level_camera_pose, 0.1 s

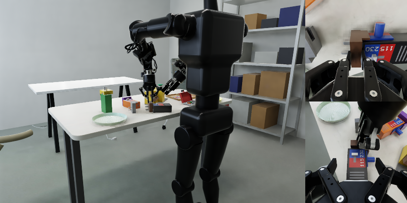R 68 248 1268, -70 70 -13, -17 2 99, 85. L -15 301 1266, 5 97 -22, 99 -1 17, 22. Camera 369, 0 23 97, 100 0 0
R517562567430570487483502599085 L496575566505597478599499517022

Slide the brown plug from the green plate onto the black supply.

R517562567430570487483502599086 L496575566505597478599499517000
